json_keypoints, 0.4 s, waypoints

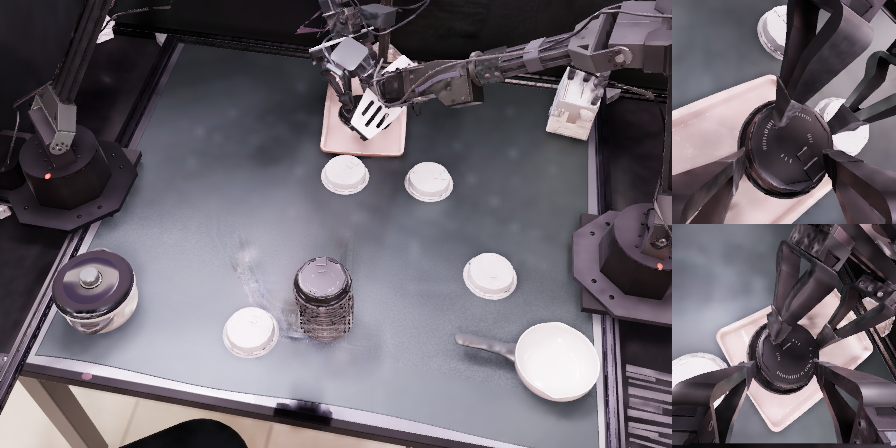R 206 -4 85, 49 42 -76, 85 -44 31, 54. L 241 16 80, -50 -40 -76, -84 42 34, 54. Camera -718 -121 982, 59 11 -80, 18 -98 0
{"right": {"points": [146.4, -53.5, 176.8, 174.4, 12.5, 73.8, 236.6, -19.8, 96.3]}, "left": {"points": [301.0, 64.3, 172.1, 209.6, 31.2, 92.8, 271.8, 0.4, 68.1]}}

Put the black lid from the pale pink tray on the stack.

{"right": {"points": [50.2, -57.5, 253.8, 76.8, 11.9, 152.7, 139.8, -19.3, 174.7]}, "left": {"points": [185.6, 63.0, 233.9, 94.2, 29.5, 154.7, 156.3, 0.7, 129.0]}}
